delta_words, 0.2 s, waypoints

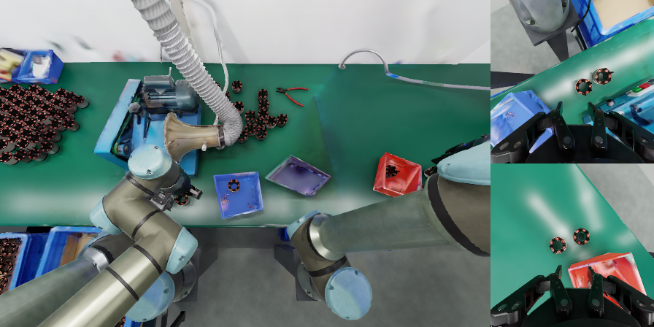R 702 694 221, -1 100 0, -68 0 -73, 58. L -201 694 132, 0 100 -1, -89 0 45, 58. Camera 788, 0 95 32, 100 0 0

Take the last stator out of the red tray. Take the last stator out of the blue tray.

R left 7 up 1 away 1 ccw 1 close 1 L right 14 up 1 away 3 ccw 2 open 1
